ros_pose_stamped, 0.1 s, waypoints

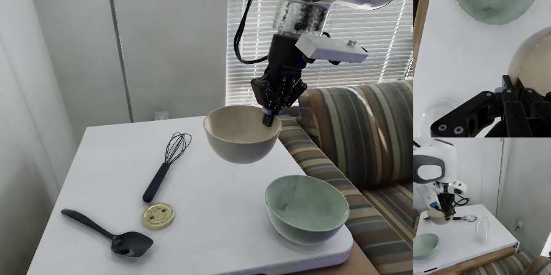R 609 29 181, 7 19 -98, 25 95 20, 6. Camera 321 471 447, 63 -58 -51, -69 -73 -2
pose: {position: {x: 0.6093, y: 0.0292, z: 0.1814}, orientation: {x: 0.130, y: 0.986, z: 0.100, w: 0.023}}
gripper: {position: 0.0057}

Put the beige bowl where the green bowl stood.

pose: {position: {x: 0.6046, y: -0.0197, z: 0.1667}, orientation: {x: 0.129, y: 0.986, z: 0.102, w: 0.013}}
gripper: {position: 0.0005}
